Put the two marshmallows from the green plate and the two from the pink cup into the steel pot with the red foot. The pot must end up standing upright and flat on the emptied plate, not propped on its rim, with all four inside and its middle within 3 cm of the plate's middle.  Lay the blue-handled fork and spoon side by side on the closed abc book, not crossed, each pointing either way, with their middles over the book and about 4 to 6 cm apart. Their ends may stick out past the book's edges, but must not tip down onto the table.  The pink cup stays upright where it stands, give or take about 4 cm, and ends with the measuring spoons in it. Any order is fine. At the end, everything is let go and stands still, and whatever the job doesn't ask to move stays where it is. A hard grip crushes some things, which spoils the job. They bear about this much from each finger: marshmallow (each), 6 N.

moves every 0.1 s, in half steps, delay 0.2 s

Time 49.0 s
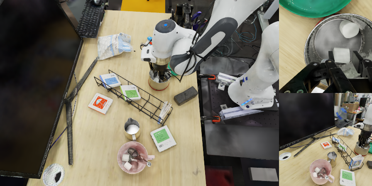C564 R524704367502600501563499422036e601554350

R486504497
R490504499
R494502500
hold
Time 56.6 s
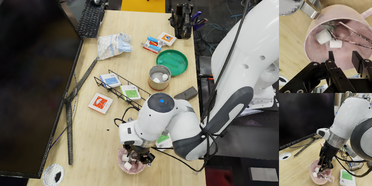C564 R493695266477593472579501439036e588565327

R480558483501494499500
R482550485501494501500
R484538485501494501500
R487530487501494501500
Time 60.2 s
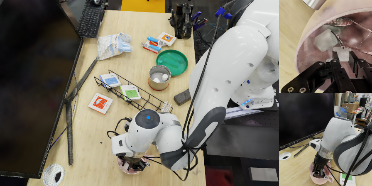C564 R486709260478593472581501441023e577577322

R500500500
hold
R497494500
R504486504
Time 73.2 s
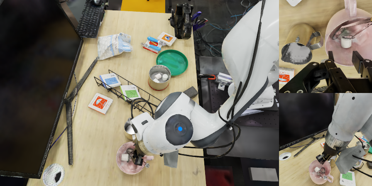C564 R495687275468595505482499402037e593561328

R490510476504488496500
R493508479504488496500
R496506482504490496500
R496508484504490496500
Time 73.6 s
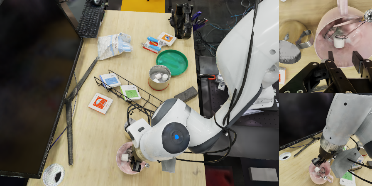C564 R492689271468595504486499401037e590564326

R496510484504490496500
R497510489504490496500
R500506492504492496500
R500502494504492496500
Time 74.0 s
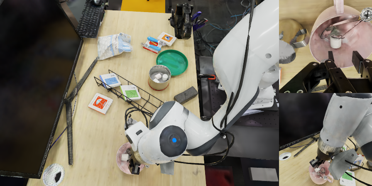C564 R491691269468595504488500401037e589565325

R501500496504494496500
R504498496504494496500
R506498497504494496500
R506498497503494497500
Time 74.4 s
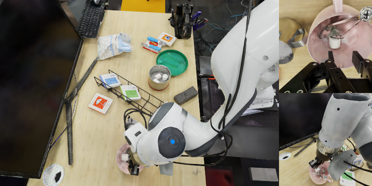C564 R490691268468595504489500401037e588566325

hold
hold
hold
hold
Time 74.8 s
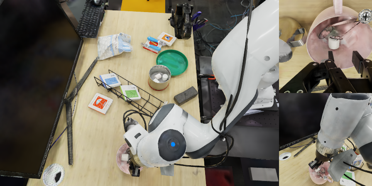C564 R491691267469595504492502400037e588566325

hold
hold
hold
hold
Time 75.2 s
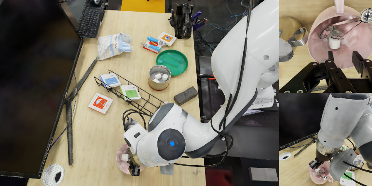C564 R491691268469595505492502400037e588566325

R493528504501504499500
R483556511504506499500
R480562511506506500500
R473568510504506501500
R469566506501504504500
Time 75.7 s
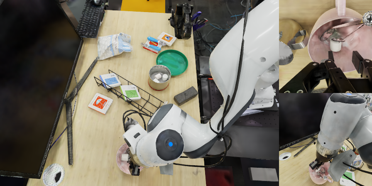C564 R491694269471595505491503400037e586567324

R467556502501502507500
R469550497500502508500
R473538496500502508500
R475530494500502508500
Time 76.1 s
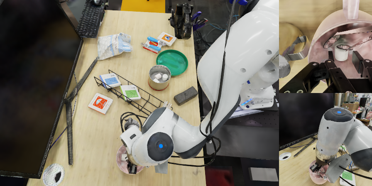C564 R489704271473596507490504401037e581572323

R477522494500502508500
R480518497500502508500
R483514497500502508500
R486510497500502508500
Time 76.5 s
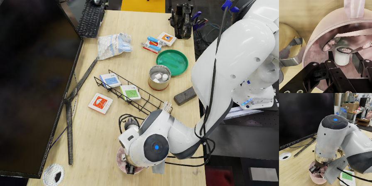C564 R487708271473596507491504401037e578575321

R487506499500502508500
R487504499501502510500
R489504500503502508490
R493506499501502507490
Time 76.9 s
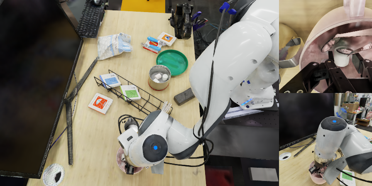C564 R486709270473596506491504401037e578576321

R493508499500502503492
R493510499
R493512501
R493512501
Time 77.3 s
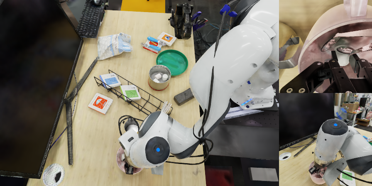C564 R485710270470595507490505401027e578577320

R494510500
R497508500
R499506501
R499506501
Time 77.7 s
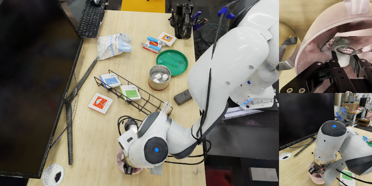C564 R485711270470595507490504401027e577578319

R499506501500502500494
R499508501500502500494
R499506501
hold
R503498500
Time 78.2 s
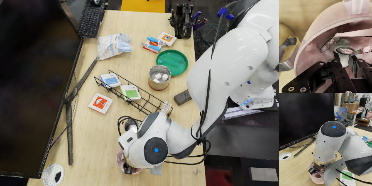C564 R484712270470595507489504401021e577578319

R506492500
R507480499
R508468500
R510452499
R513438499
R517442500
R520452503
R524464504
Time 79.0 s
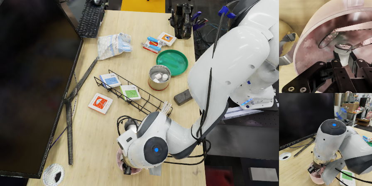C564 R483709270468595507489503401021e577578319

R527474507
R527478507
R527478507
R524478507
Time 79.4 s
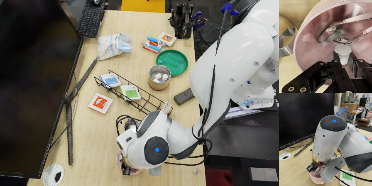C564 R483707269468594507489503401021e578576320

R520482506
R513488507
R506498506
R500504503
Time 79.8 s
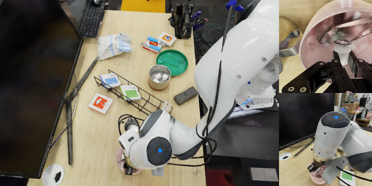C564 R486704269469595508488504401021e580574321

R496506501
R494506497
R494504494
R494504494
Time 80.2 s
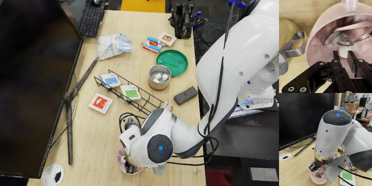C564 R487703271470595508489505401021e581573321

R494504494
R494504494
R493504496
R493504496
R494504492496494501516
R496504487492488503516
R499504484489486503513
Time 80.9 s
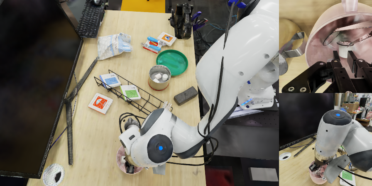C564 R487704270470595508489505401022e581573322

R501504487489486503500
R506506491490490501500
R507508496494492500500
R506514497497496500500
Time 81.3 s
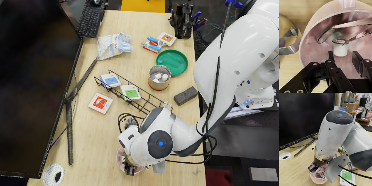C564 R485704268468595501495500400037e580573322

R503520497
R500522497
R496524499
R494518500
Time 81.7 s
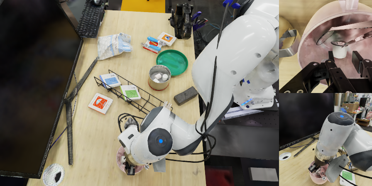C564 R486705268469595500497499400037e579574323

R490516499
R486516500
R486514500
R486514500
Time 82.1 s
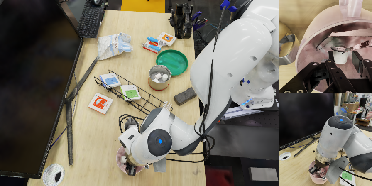C564 R486708268469595499497498400037e578575323

R486510500
R487506499
R489504500
R490502499
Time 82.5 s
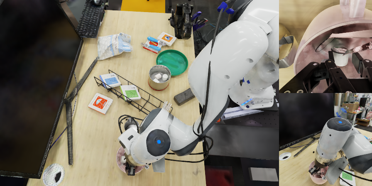C564 R486710268470595499497498400037e577576322

R490502499
R492502500
R493502499
R496502499
hold
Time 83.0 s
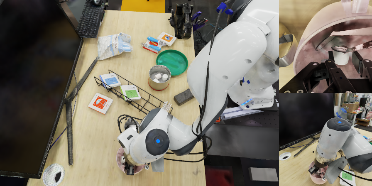C564 R485710268469595498497497400037e577577322

hold
hold
hold
hold
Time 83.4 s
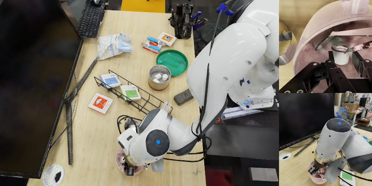C564 R484710268468595499499498400037e577577322

R501500501499502501490
R503500500499502501490
R503504500499500499493
R503504500
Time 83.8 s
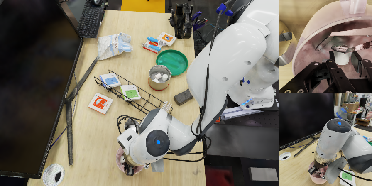C564 R484710268468595499498498400030e577577322

R501506501
R500508500
R499508501
R497510500
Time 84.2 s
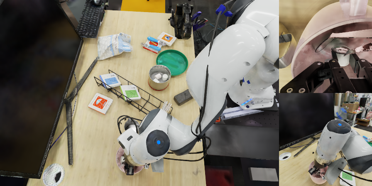C564 R484711268468595499498498400027e576578321

R497510500
R497510500
R497510500
R499510501
R500510500
R500510500
R500510500
R500510500
R500510500
R500510500
R500510500
R500510500
R500510500
R500510500
R501510501
R500512500
R499514501
R499514501
R499514501
R500514500500500500495
R501516501500500500495
R501516501
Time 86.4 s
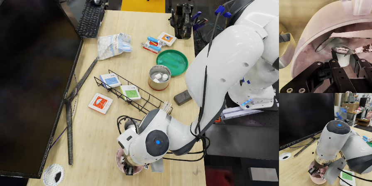C564 R484711268468595498498498400026e576578321

R501512501
R501512501
R501512501
R501512501
R501512501
R501512501
R501512501
R501512501
R501512501
R501512501
R501512501
R501512501
R501512501
R501512501
R501508501
R501506501
R501502501
R501500501
R504496501
R504494501
R506490503
R506486503
R506480503
R508474503
R508468503
R508460503
R508454503
R511446503
R513438504
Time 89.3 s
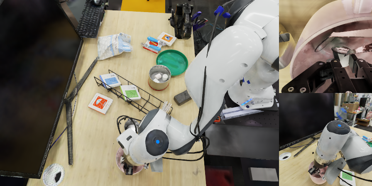C564 R483711267467594498498497400022e576578321

R514434506
R500500500500500500500
R500500500
R501504501
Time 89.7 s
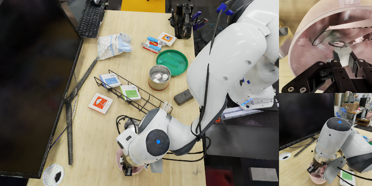C564 R483708266466594497498497400022e576577322

R499492499
R496482499
R496480499
R497480500
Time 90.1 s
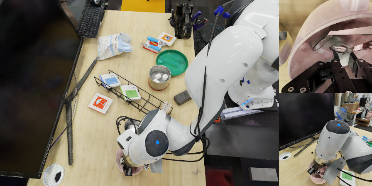C564 R483711267467594498498497400022e576579321

R499482499
R501484501
R504486501
R506488503
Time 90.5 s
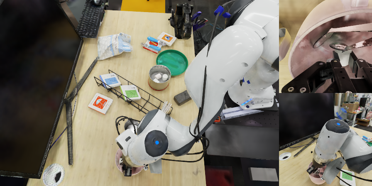C564 R482710266466594497498496400022e576578321

R507492504
R510496504
R510500504
R511502506
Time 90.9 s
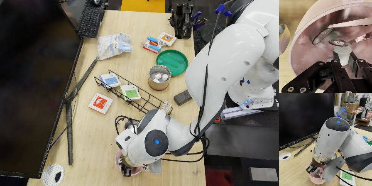C564 R481708266466594497498496400022e576578321

R510502504
R507502504
hold
hold
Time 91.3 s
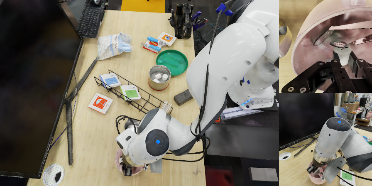C564 R482709266466594497498496400022e576577322

hold
hold
hold
R511464500
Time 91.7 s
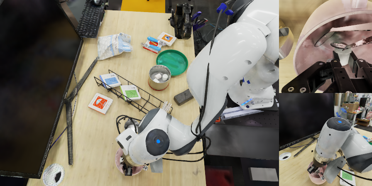C564 R483709267467594497498497400022e577577322

R525426500
R541384501
R557354505
R565340511
R567338518
